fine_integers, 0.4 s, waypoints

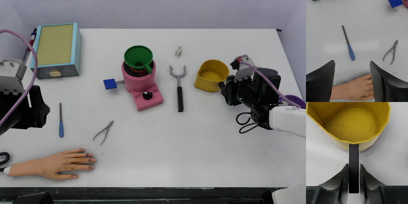R 401 -251 62, 80 28 -52, 33 -95 -1, 14. L 248 319 219, 81 -6 -58, -8 -100 -1, 54. Camera -35 16 727, 51 -1 -86, -1 -100 1
40087,-25147,6164,-25694,-4252,-14344,1397,24754,31873,21920,27612,-1198,14246,5448

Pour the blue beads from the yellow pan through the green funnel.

39794,-24918,5925,-25626,-4228,-14098,0,24746,31873,21900,27608,-1209,14212,5466
